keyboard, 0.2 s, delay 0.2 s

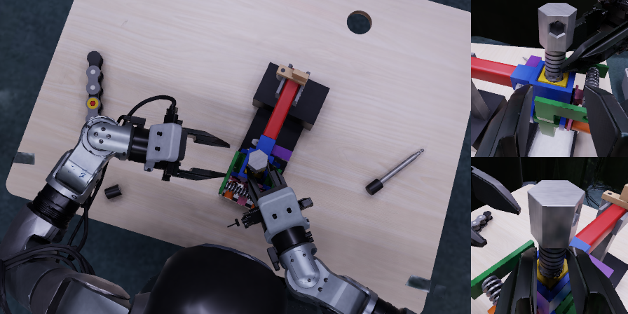R 35 849 126, -36 27 89, 93 -1 37, 20. L -22 840 138, 96 25 -14, -15 2 -99, 37. Camera 1082, 0 99 17, 100 0 0

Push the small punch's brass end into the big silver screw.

R> x20
